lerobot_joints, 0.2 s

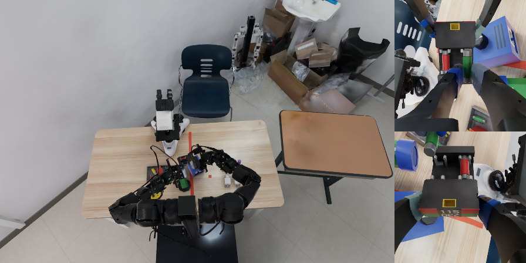R joints 50 34 -68 79 -14 33 24, 343 3 174, 25 76 -61, 72 27 64, 54. L joints -17 -51 54 112 2 -5 15, 295 49 187, 64 -59 -49, -73 -27 -63, 9. Camera -182 -38 1380, 51 0 -86, -4 -100 -2
{"right_j1.pos": 49.6, "right_j2.pos": 34.5, "right_j3.pos": -68.3, "right_j4.pos": 79.0, "right_j5.pos": -14.3, "right_j6.pos": 32.8, "right_j7.pos": 23.7, "right_grip.pos": 54, "left_j1.pos": -17.1, "left_j2.pos": -50.8, "left_j3.pos": 53.6, "left_j4.pos": 111.6, "left_j5.pos": 1.6, "left_j6.pos": -5.4, "left_j7.pos": 15.2, "left_grip.pos": 9}

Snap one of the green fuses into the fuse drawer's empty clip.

{"right_j1.pos": 49.6, "right_j2.pos": 34.5, "right_j3.pos": -68.3, "right_j4.pos": 79.0, "right_j5.pos": -14.3, "right_j6.pos": 32.8, "right_j7.pos": 23.7, "right_grip.pos": 13, "left_j1.pos": -18.0, "left_j2.pos": -48.7, "left_j3.pos": 54.1, "left_j4.pos": 108.8, "left_j5.pos": 2.1, "left_j6.pos": -5.7, "left_j7.pos": 14.5, "left_grip.pos": 0}
